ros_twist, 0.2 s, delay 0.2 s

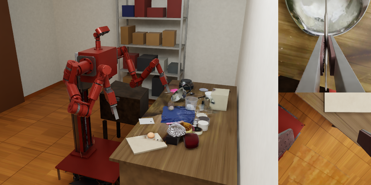R 323 -410 183, 23 4 -97, 60 -79 11, 94. L 474 409 84, 39 10 -91, 27 -96 1, 5. Camera 946 -1677 843, -32 88 -34, 94 34 0

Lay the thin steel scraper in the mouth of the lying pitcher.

right_twist: {linear: {x: 0.000, y: 0.000, z: 0.000}, angular: {x: 0.00, y: 0.00, z: 0.00}}
right_gripper: {position: 0.093}
left_twist: {linear: {x: 0.040, y: 0.004, z: -0.036}, angular: {x: 0.00, y: 0.00, z: 0.00}}
left_gripper: {position: 0.000}
